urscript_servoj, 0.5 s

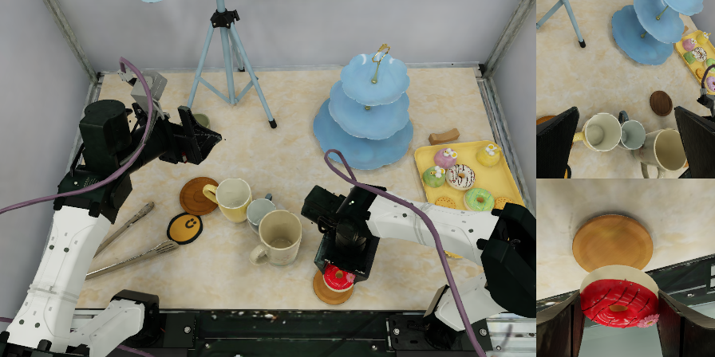R joints 55 84 54 -62 4 77, 110 -106 73, 1 -4 -100, -37 -93 4, 59. L joints -11 56 63 -26 27 -16, 298 169 321, 74 -60 -31, -46 -79 41, 89. Camera -172 9 979, 49 4 -87, 1 -100 -4
servoj([0.9635, 1.4609, 0.9446, -1.0775, 0.0618, 1.3370]) # right
rq_move(87) # right
servoj([-0.1889, 0.9848, 1.0917, -0.4569, 0.4719, -0.2770]) # left
rq_move(2) # left

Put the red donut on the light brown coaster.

servoj([0.9689, 1.5011, 0.8635, -0.9292, 0.0610, 1.3498]) # right
rq_move(96) # right
